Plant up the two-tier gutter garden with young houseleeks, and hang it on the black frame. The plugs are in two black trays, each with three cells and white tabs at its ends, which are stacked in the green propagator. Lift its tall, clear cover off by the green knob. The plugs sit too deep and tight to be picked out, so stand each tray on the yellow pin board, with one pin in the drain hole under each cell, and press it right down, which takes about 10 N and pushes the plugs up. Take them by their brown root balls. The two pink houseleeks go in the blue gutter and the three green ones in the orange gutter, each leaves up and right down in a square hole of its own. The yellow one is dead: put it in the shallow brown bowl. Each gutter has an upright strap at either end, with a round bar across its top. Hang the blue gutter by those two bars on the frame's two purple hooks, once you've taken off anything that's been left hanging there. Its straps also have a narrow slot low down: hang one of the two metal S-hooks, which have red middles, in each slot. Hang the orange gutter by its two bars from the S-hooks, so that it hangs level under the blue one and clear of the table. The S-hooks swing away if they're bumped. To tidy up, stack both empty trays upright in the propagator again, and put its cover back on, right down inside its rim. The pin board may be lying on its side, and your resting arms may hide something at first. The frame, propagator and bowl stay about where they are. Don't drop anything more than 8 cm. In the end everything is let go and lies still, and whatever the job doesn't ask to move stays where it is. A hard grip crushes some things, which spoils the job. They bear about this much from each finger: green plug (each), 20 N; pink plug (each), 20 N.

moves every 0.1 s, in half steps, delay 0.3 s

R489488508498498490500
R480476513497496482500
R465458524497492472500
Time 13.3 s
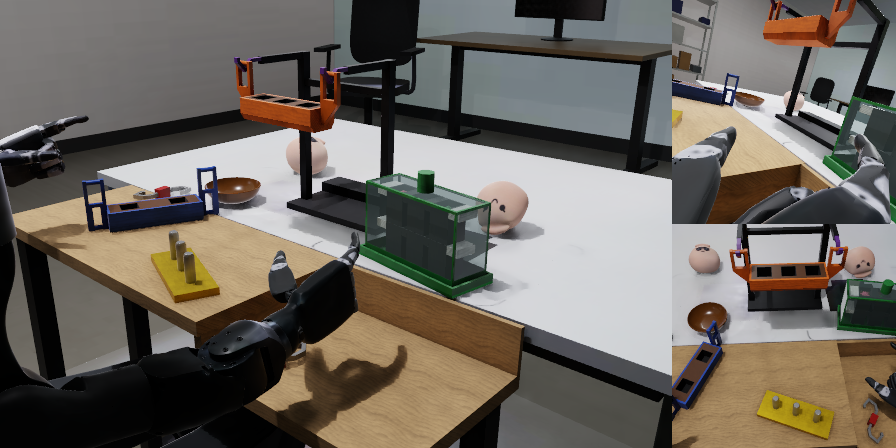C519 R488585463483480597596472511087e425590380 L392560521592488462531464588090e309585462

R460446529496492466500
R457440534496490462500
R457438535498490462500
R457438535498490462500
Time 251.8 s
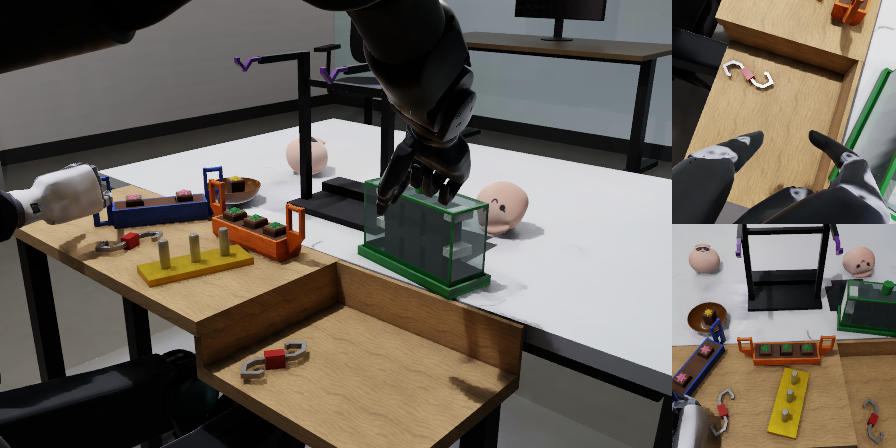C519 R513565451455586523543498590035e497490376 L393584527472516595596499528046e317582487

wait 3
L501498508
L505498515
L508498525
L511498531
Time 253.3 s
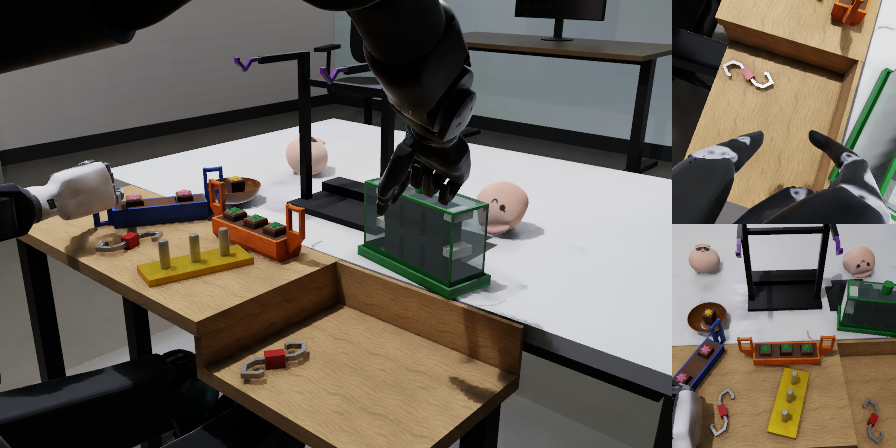C519 R513565451455586523543498590035e497490376 L396585535471515595596500529046e319582491

hold
hold
L500498502500500498460
L500498502500500498460
L500498500500500500472
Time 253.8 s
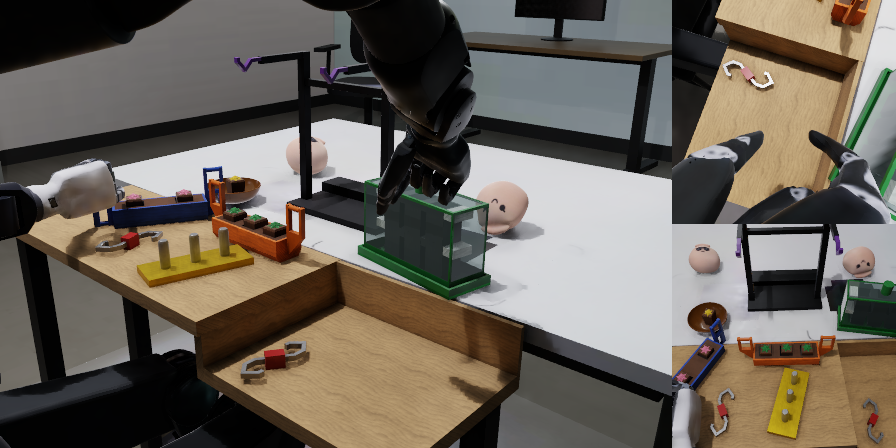C519 R513565451455586523543498590035e497490376 L396585535471515595596500529046e319581491

L500500500500500500471
L500498500500500500471
L500486500
L500472500
L502448502502504498490
L503428504503508495490
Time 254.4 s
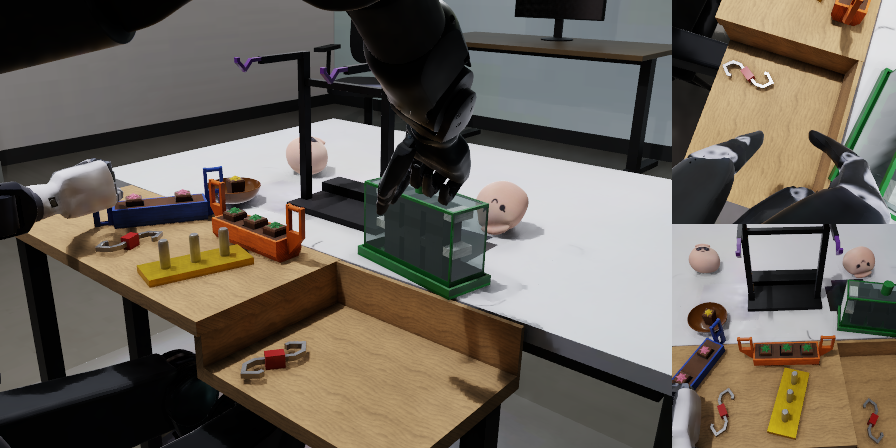C519 R513565451455586523543498590035e497490376 L396585535471516594596500529033e319581492

L501408508505514493490
L502400510505518493490
L500392512507522491490
L498388512507524491490
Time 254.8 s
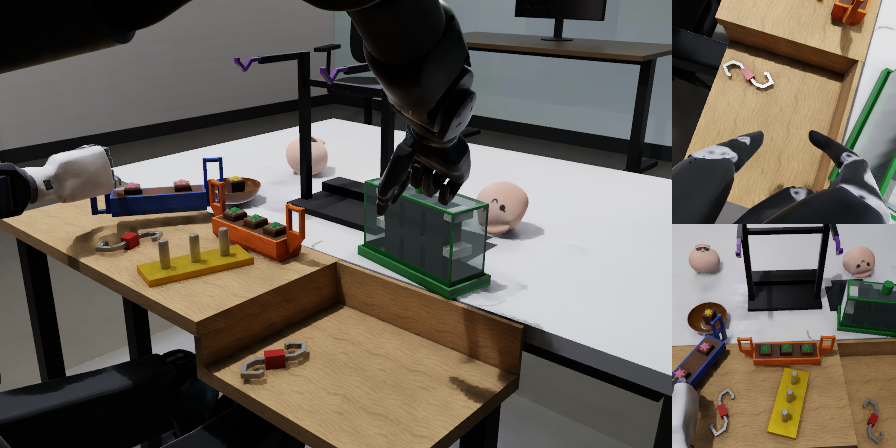C519 R513565451455586523543498590035e497490376 L396577535475518595597501525033e319579496

L500390514509524492490
L504394513511524494490e478404585
L523416518512526496490e484406578
L536432524516526497490
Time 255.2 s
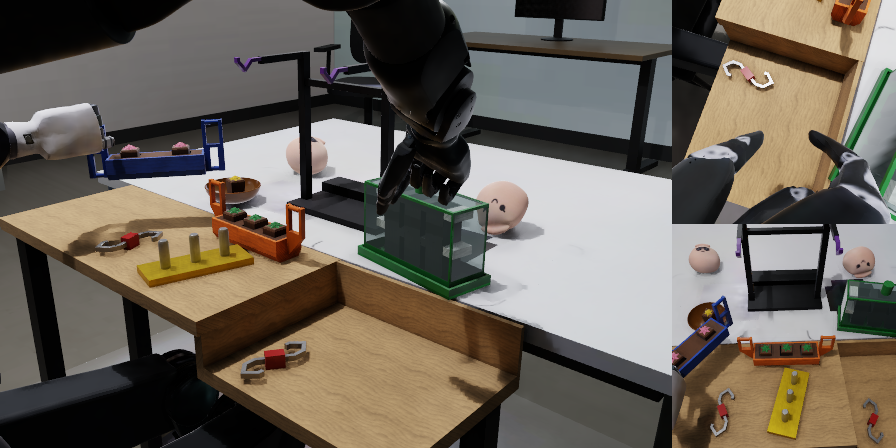C519 R513565451455586523543498590035e497490376 L397561536490521597599498510033e315570506

L554462530516524497490
L564488530514522500490e516460536
L551498524510516500490e517470530
L552490522512516500490
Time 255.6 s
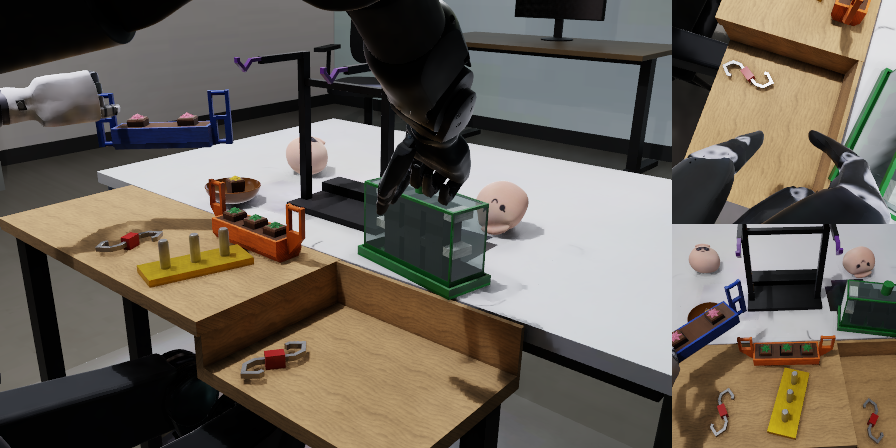C519 R513565451455586523543498590035e497490376 L403549538510516598600496491033e313556518

L564484522512522496490
L553490515508518497490
L554478507506516497490
L566468495504524497490
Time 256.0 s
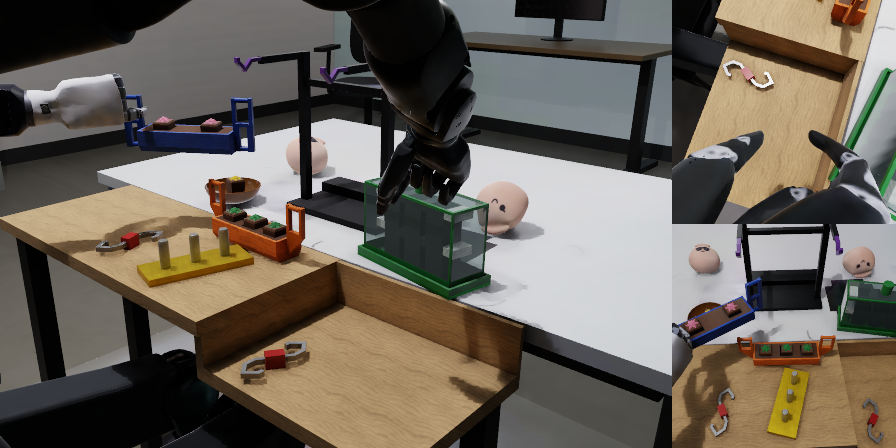C519 R513565451455586523543498590035e497490376 L414551541524512596597500476033e316551522

L553468491504520497490
L553454487501520496490
L562446473498526498490e546454535
L575432465498532498490e557444539
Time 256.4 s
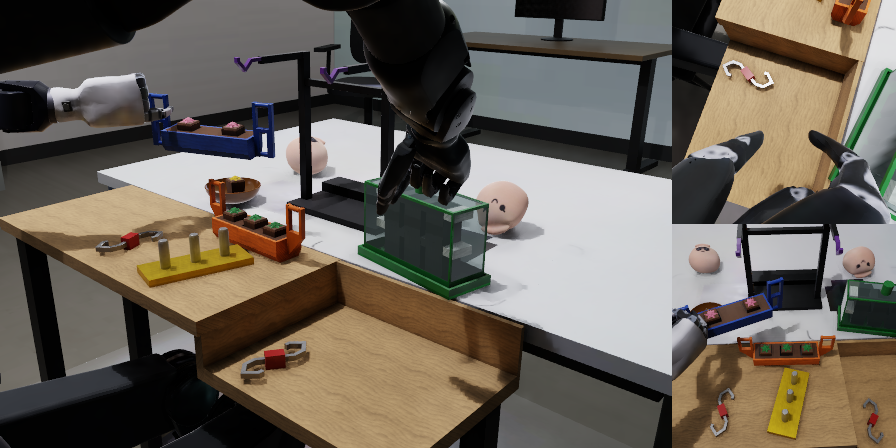C519 R513565451455586523543498590035e497490376 L424550541537511592593501463033e322549526

L578416469501532496490
L575414477503528493490
L575428475499528496490
L560446484499520496490e552450522
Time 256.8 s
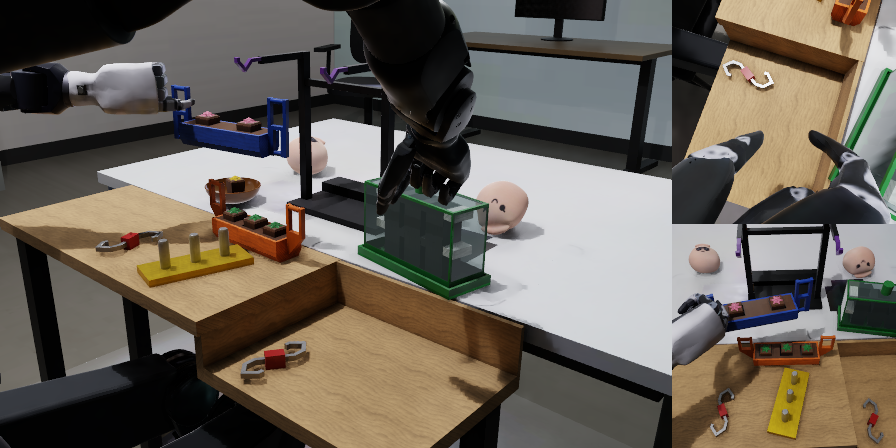C519 R513565451455586523543498590035e497490376 L436545535553516583584502446033e329542531

L546458494501510496490e539454518
L531462503503506493490
L525464504503504491490
L520478501501504494490
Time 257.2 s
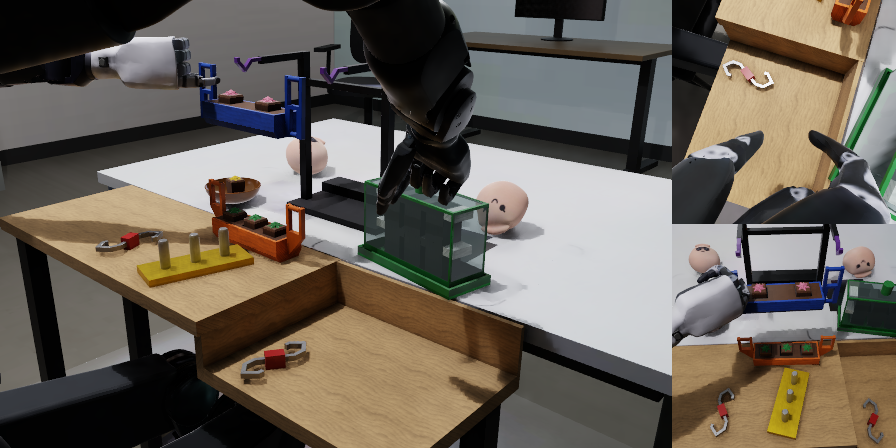C519 R513565451455586523543498590035e497490376 L447537531565518574575501434033e339535535

L518486501e515476506
L519488503e515474506
L517480507
L514474510501498494490
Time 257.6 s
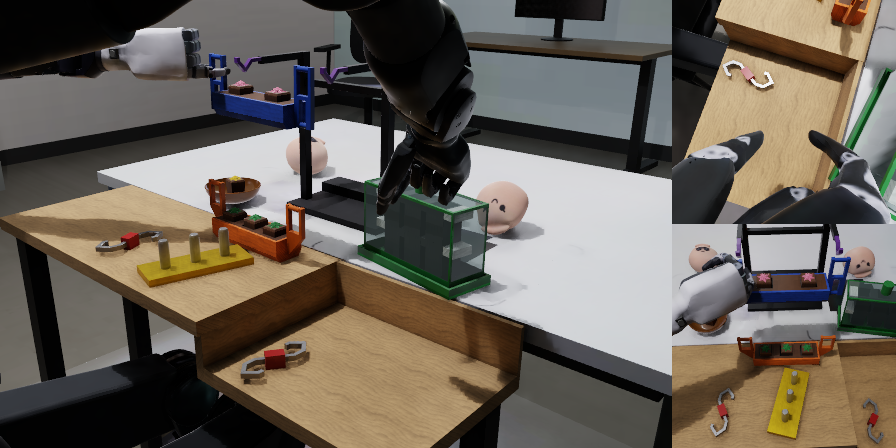C519 R513565451455586523543498590035e497490376 L451534532567517572573501432033e342531536

L511482502
L506488499
L504490499
L504490499
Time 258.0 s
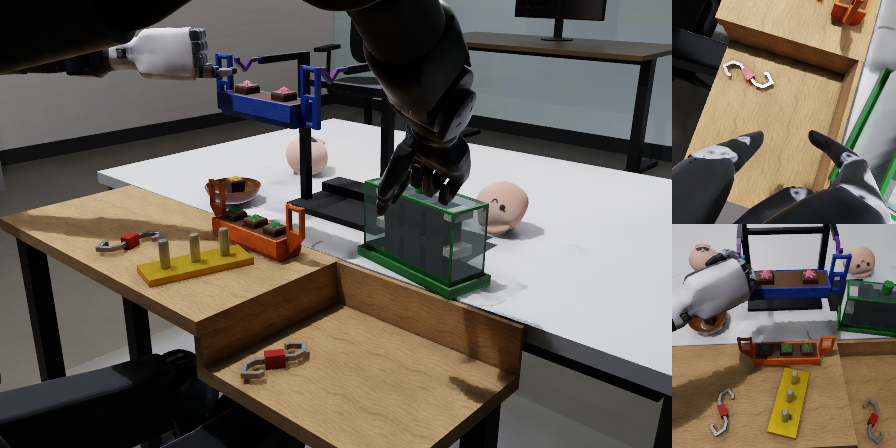C519 R513565451455586523543498590035e497490376 L453534533567516572573501432033e344529537

L504490499
L504492499
L502494500
L500496500
hold
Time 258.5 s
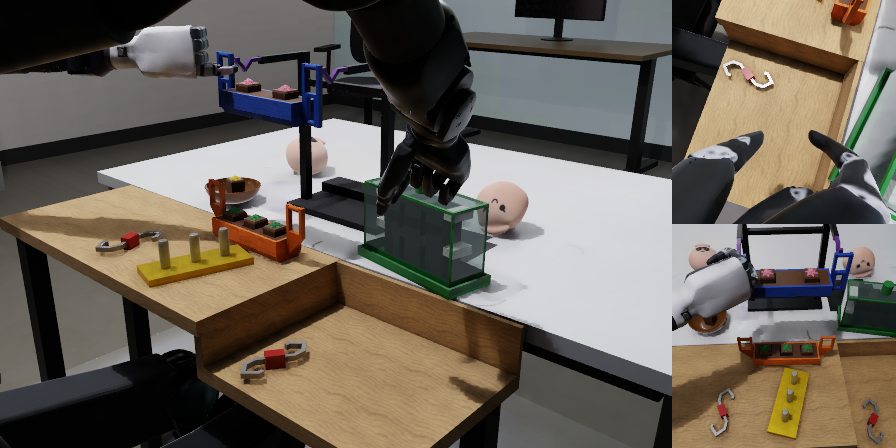C519 R513565451455586523543498590035e497490376 L454533533567516572573501432033e344529537

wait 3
L503498506
L508498509
L512498512
L516498512
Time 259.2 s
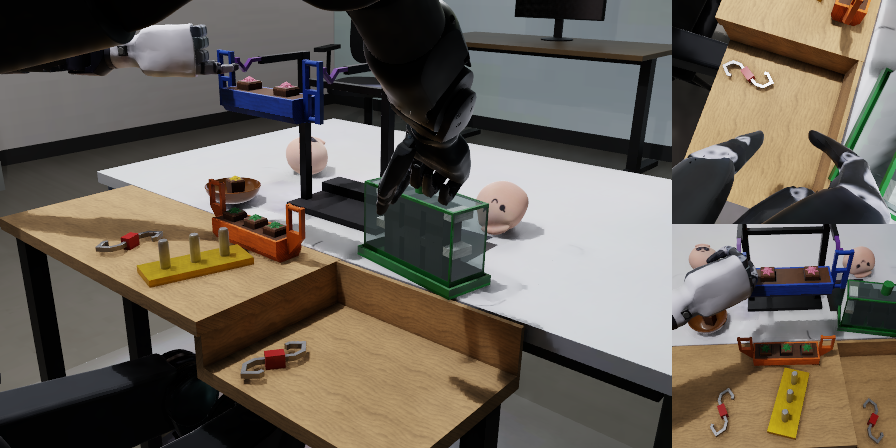C519 R513565451455586523543498590035e497490376 L454533533567516572573500432034e345529537

L516498512
L516500513
L516502512
L516504513e514488502
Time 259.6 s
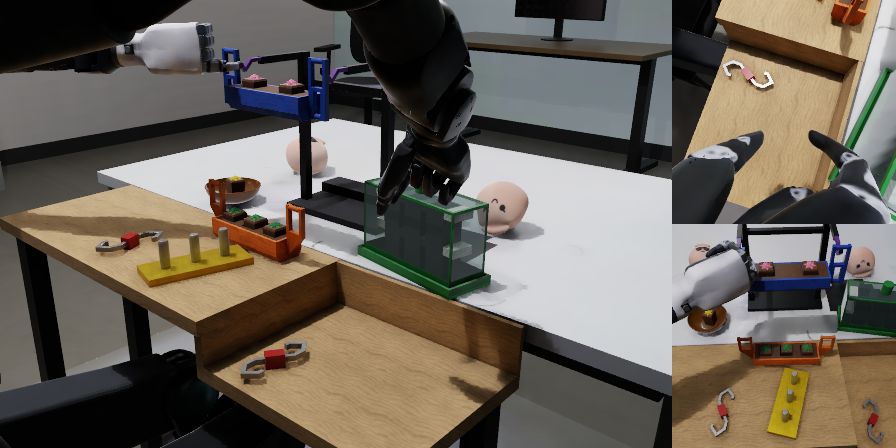C519 R513565451455586523543498590035e497490376 L456532536567515573574500432034e346528537

L516508510e512488502
L514506510
L511506506
L508514501
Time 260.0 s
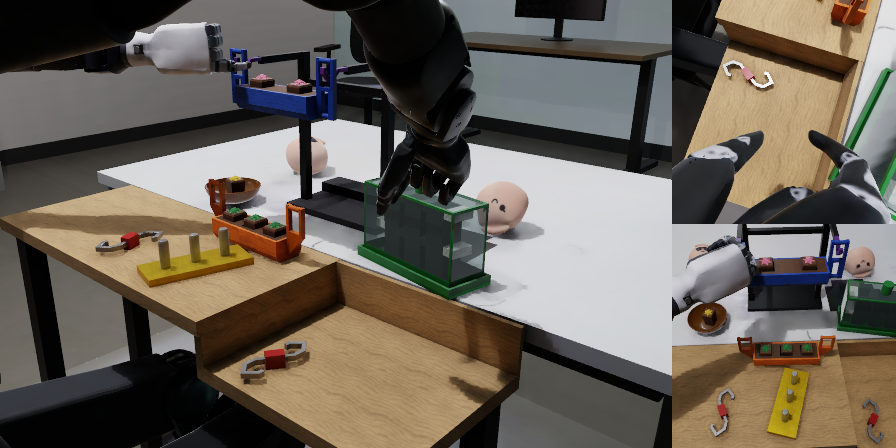C519 R513565451455586523543498590034e497490376 L458533539567516573574500432034e348527537

L504514497
L502516498
L500520498
L500518498
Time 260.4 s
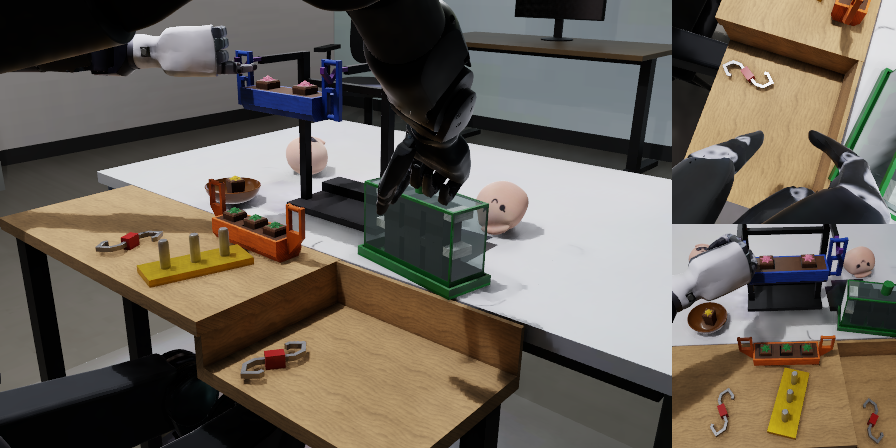C519 R513565451455586523543498590034e497490376 L460534541567516573574499432034e350527537

L499518496
L500518498
L500514498
L500512498
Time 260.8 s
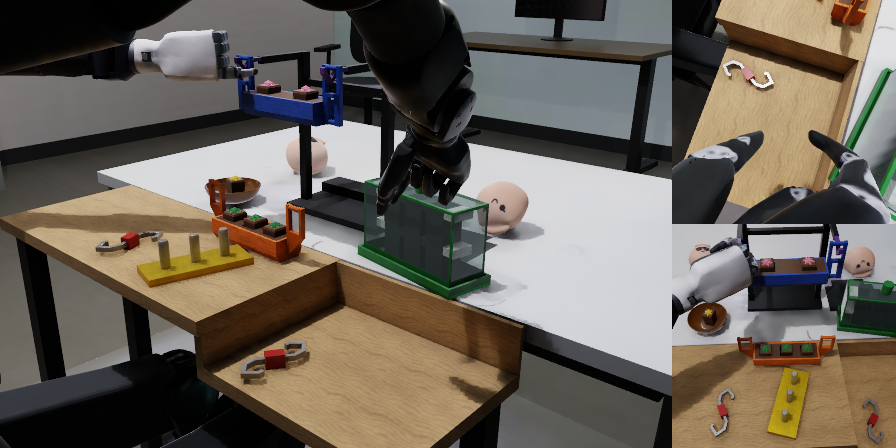C519 R513565451455586523543498590034e497490376 L460536541567516573574499432034e350528537

L500508498
L500508498
L500508498
L500508498
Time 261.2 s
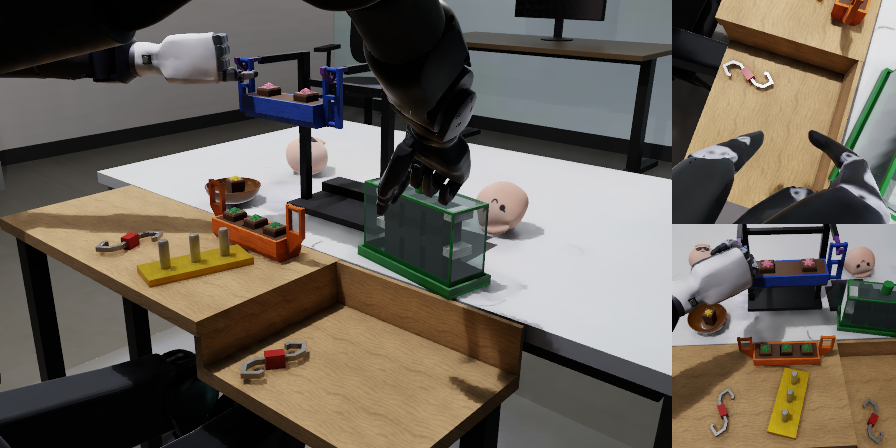C519 R513565451455586523543498590034e497490376 L461537540567515572573499432034e350529537

L498506498
L498506500
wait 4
L500500500500500500518
L500500500500502500518
L500500500500502500515
L500502502500500500505
hold
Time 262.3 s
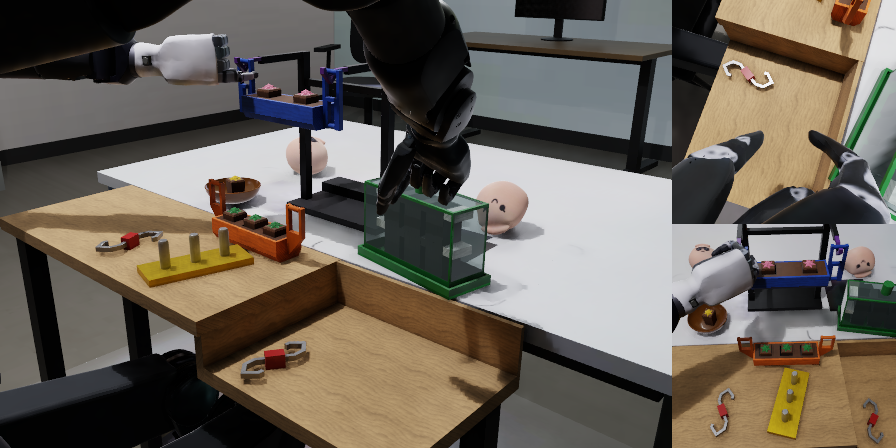C519 R513565451455586523543498590034e497490376 L461537540568515572573499432036e350529537

hold
hold
R478506516499492496500 L493496495
R455512532501484492500 L484494490
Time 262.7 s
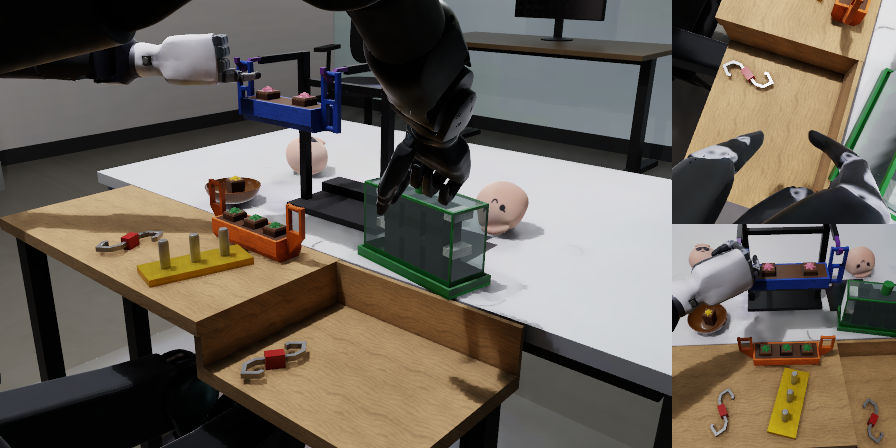C519 R513565451455586523543498590034e497490376 L461537540568515572573499431041e350529537

R437514545500480490500 L477492486
R431516550501478492500 L476496488
R432512552502476489500e506518536 L474496488
R455508536501484494500e504516522 L483500493
R452514530499486496494 L479500495
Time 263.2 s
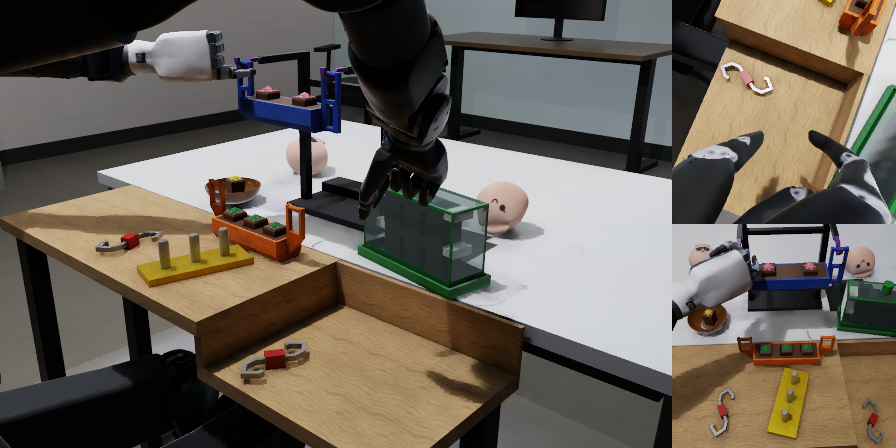C519 R506568455458589519535496593034e498491379 L458535538568514572573499431042e348528537

R446526531497484492494 L475502496496498503500
R433520546500478490500 L469500497496496503500
R447512537501482494500 L476502500
R447510537501484494500 L469506507496494503500
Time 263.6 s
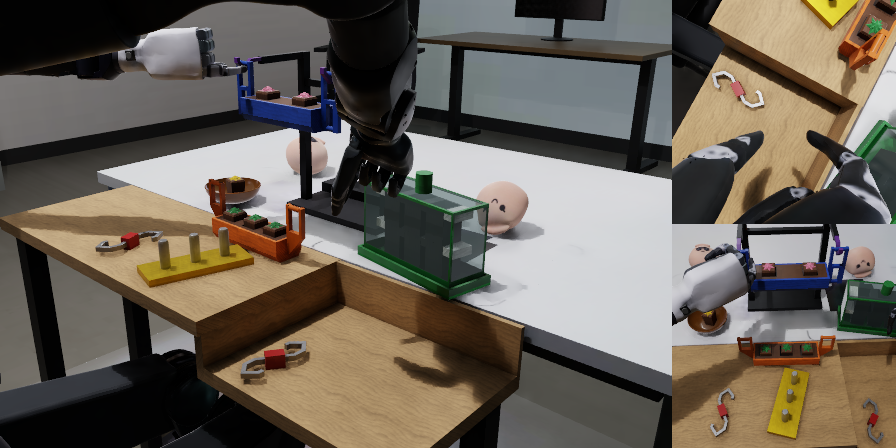C519 R498569462462591515525494597031e498492384 L455534537568514572573499431042e345528537

R442510544502482489500 L461508519492490503500
R429512550502476489500e495518556 L453508522490488504500
R446508539501482494500e497516543 L464506518494492503500
R447514535499484496500 L460504525497490505500
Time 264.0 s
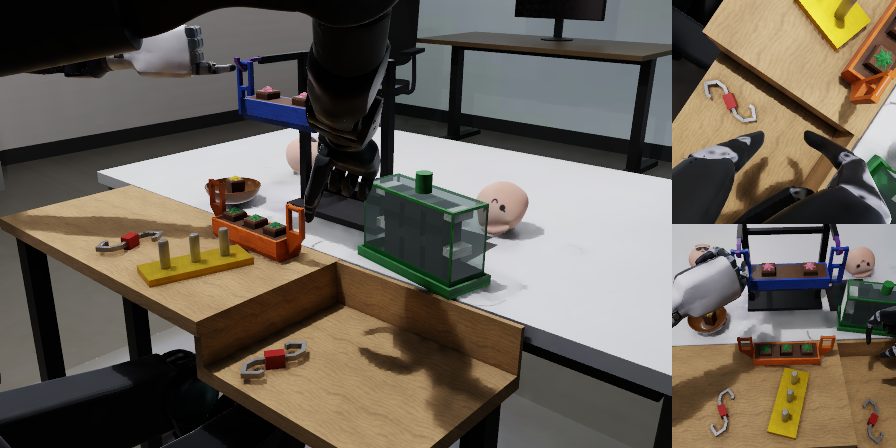C519 R489573468465593511515493599030e498494392 L450533537566516574575498434042e341527537

R443524534499482492500 L451502534497486507500
R431520546500478490500 L440500542499484506500
R443512536501482494500 L454502530499488506500
R443510536501482494500 L457500534503486506500
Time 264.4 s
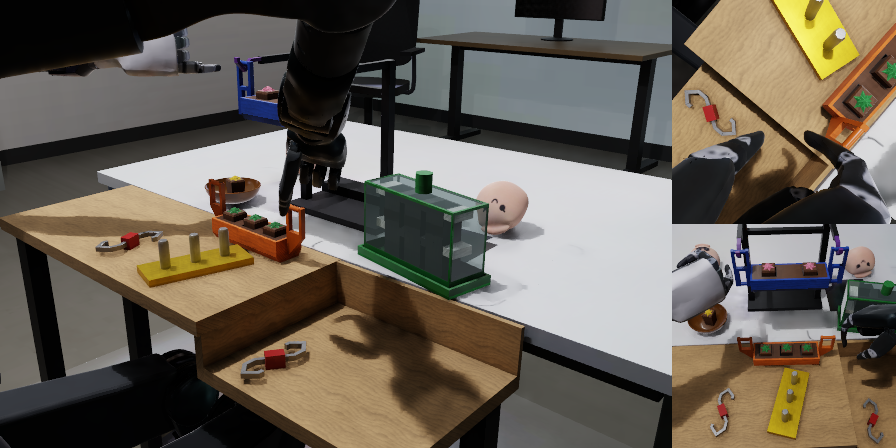C519 R480574477469595509503491600030e497496400 L443534541560519577579497439042e334525537

R442512542500480490500 L456494540505484505500
R431514550502476488500 L451490547507482505500
R446508539503482491500 L463494535505488503500
R445508537501484494495 L467498536504488501500
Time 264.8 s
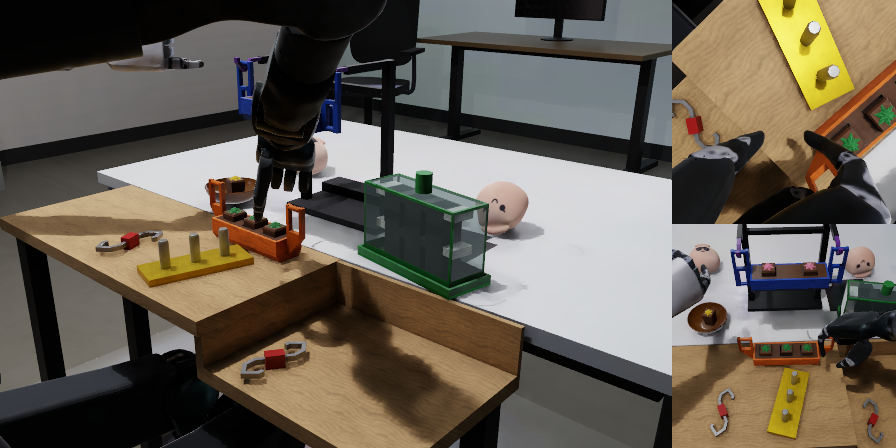C519 R470578483473596505491492599030e495498410 L435533548553520583584500446042e327522536

R442510544502482489495 L467500546502484500500
R431514550502478488500 L463498557504480497500
R443510536501482492500 L471500543502484498500e483510495
R445510535501482492500e461494561 L477504534500486498500e489514494
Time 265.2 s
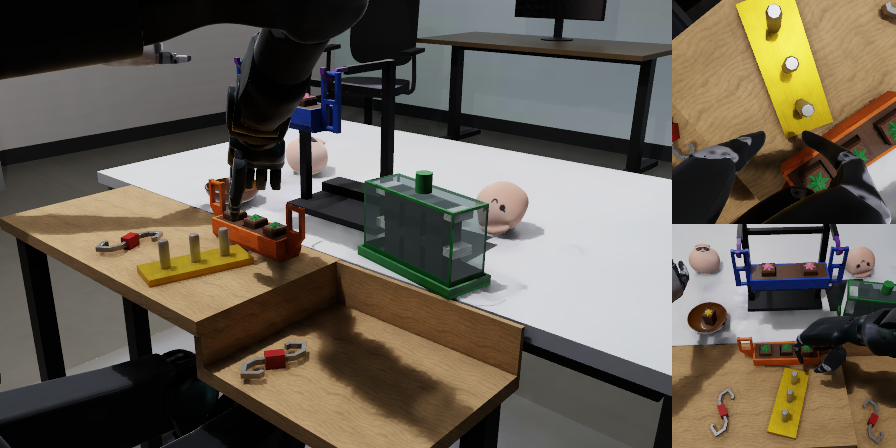C519 R461580490478597503480492598026e491500420 L428531555545518588589502454042e322520535

R442512542502480489500e454496566 L481510532500488498500
R426508553502476489500 L480516536500488500500
R438504539501480494500 L486510527500490498500
R439508534501480494500 L492506512
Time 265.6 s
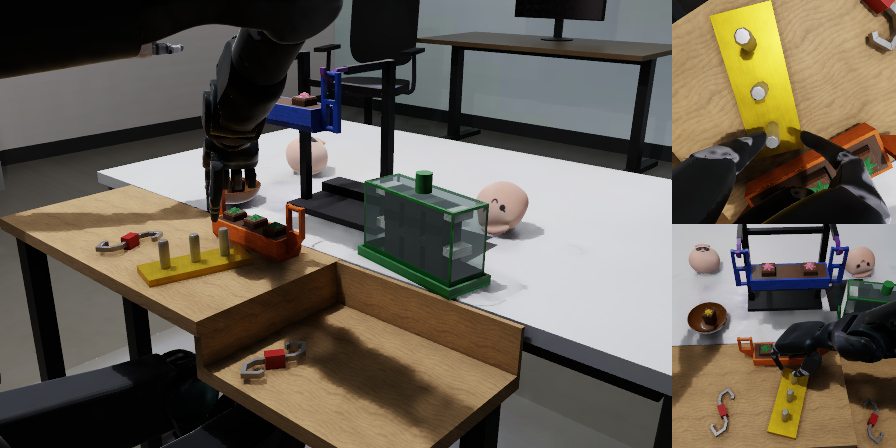C519 R452583497484599501470494595025e485501431 L423529563536515592593499464042e320521534

R438512541503480491500 L498504502
R429514546502478489500
R440510532501482492500
R444510528501482492500
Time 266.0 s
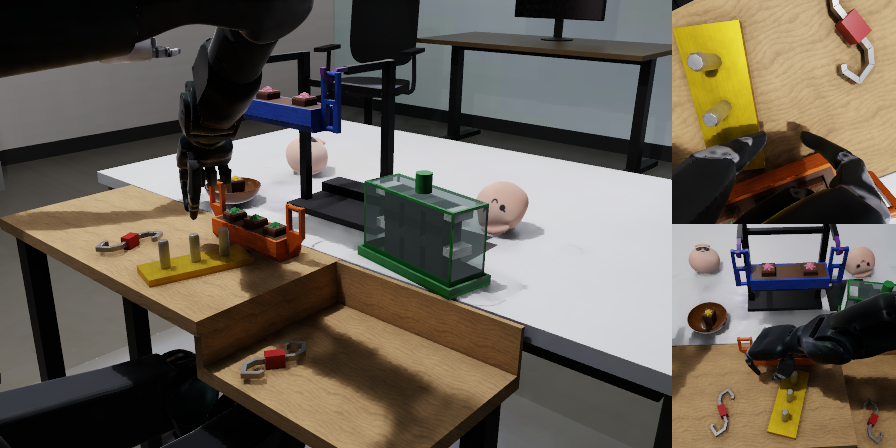C519 R442584505489599501459494591025e478502440 L421530567532514594595499468042e319522534

R450512529501484492500
R454512528501486494500
R457512521501486496500
R464510518499488496500
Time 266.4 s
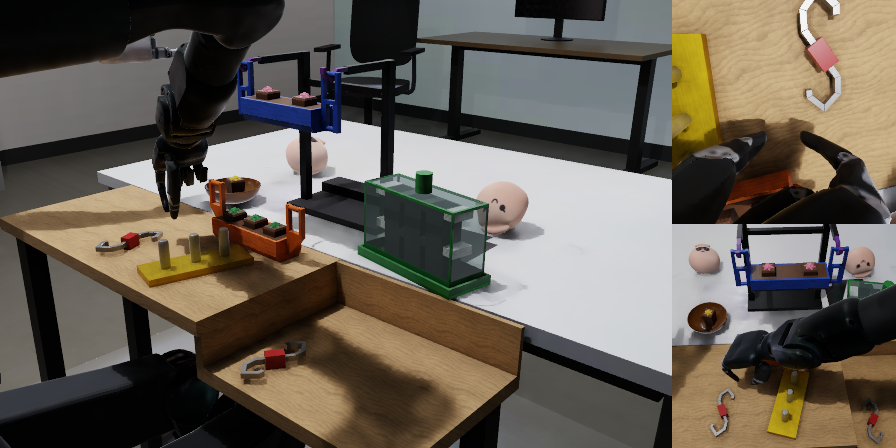C519 R433586512494600501450496586025e470504448 L421531567531515594595499469042e319522534

R475506510499492496500
R481506507499494496500
R485508509
R485508509
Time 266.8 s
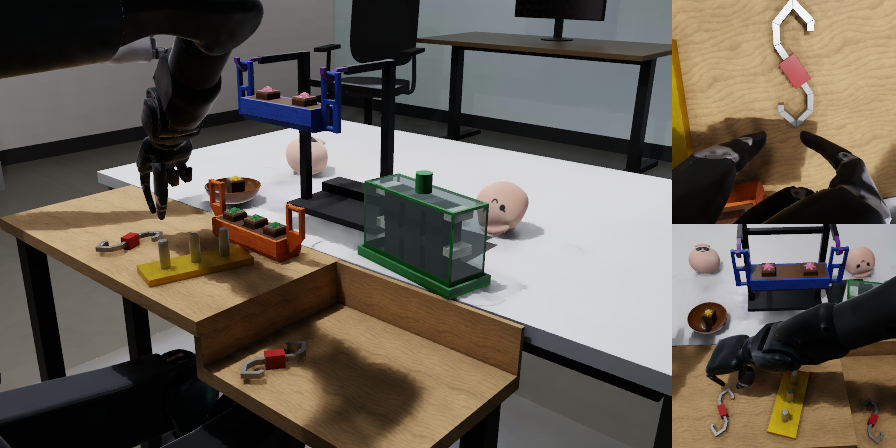C519 R427588516497600501444497583025e464506453 L421531567531515594595499469042e319522534

R483508507502494498500
R485510507502494498500
R485510507
R488508502
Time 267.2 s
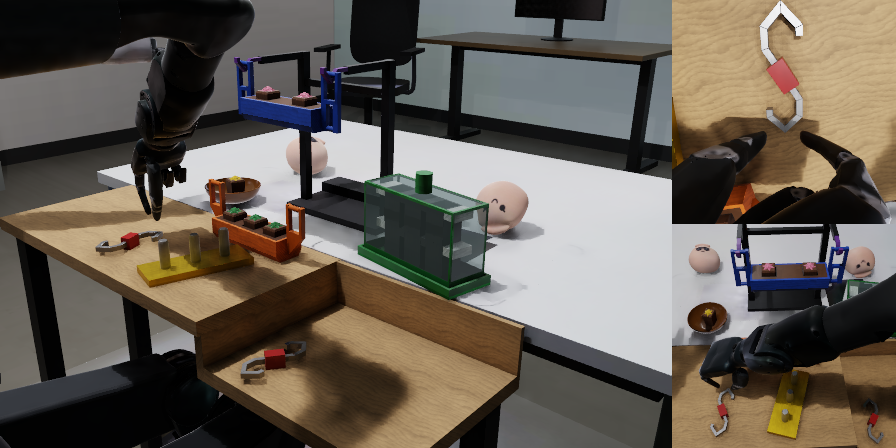C519 R425589518498600501442498582025e461507454 L421531567531515594595499469042e319522534

R490506500
R494502499
hold
hold
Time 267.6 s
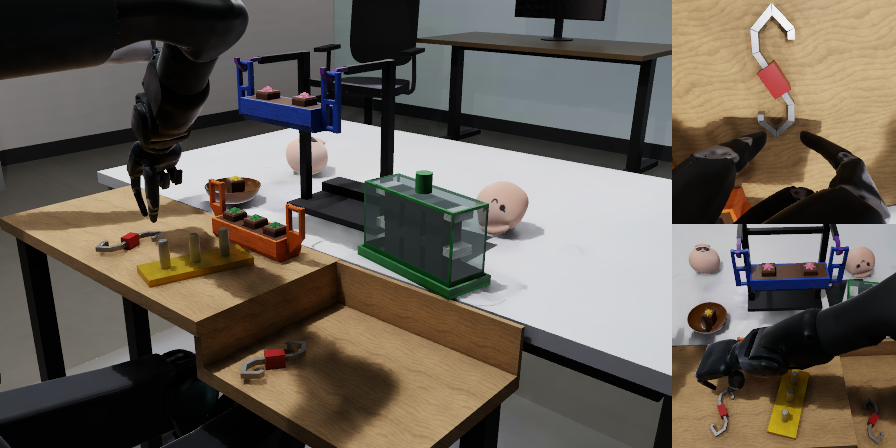C519 R423590519499600502441498581025e459508455 L421531567531515594595499469042e319522534

hold
R496510499
R491516497
R487526496
R486530498
R488532498
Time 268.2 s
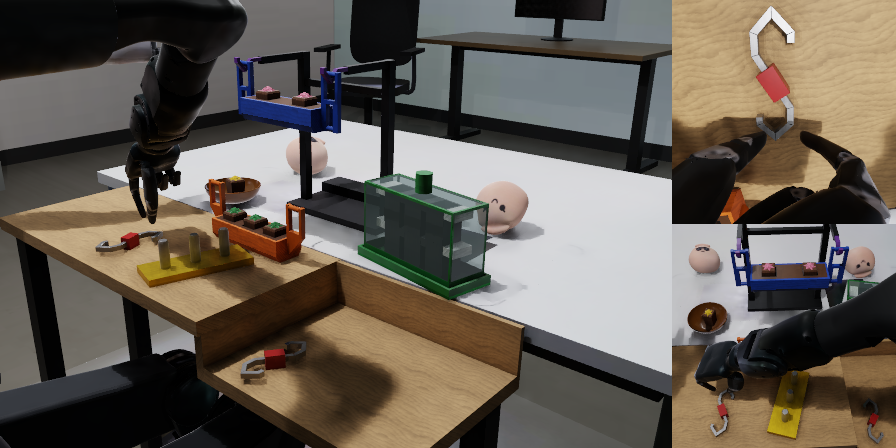C519 R423591518499600501440498580025e459509456 L421531567531515594595499469042e319522534

R488530500
R490524502
R490520502
R494512501500498500493
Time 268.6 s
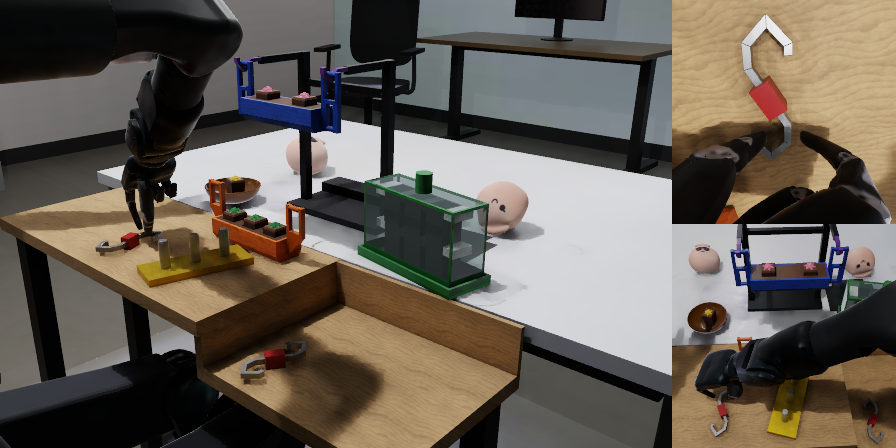C519 R421597518499600501440499580025e457513456 L421531567531515594595499469042e319522534

R496506501500498500493
hold
hold
hold
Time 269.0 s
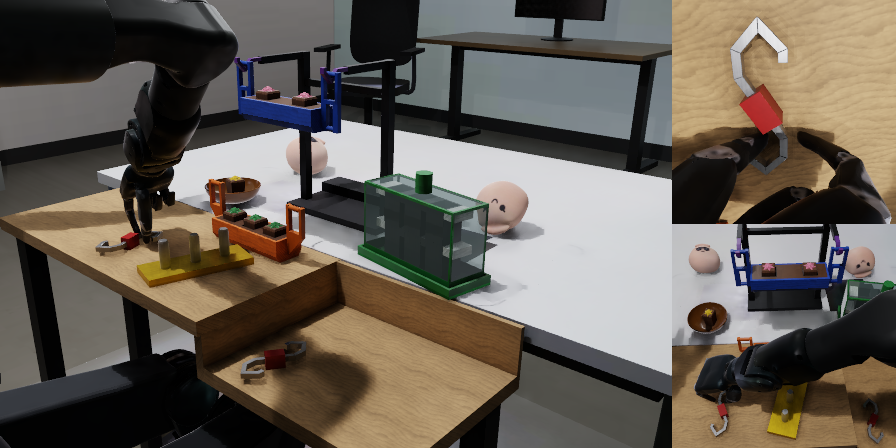C519 R420600518500600501440499580020e456516457 L421531567531515594595499469042e319522534

hold
R500500500500500500485
R500500500500500500485
hold
hold
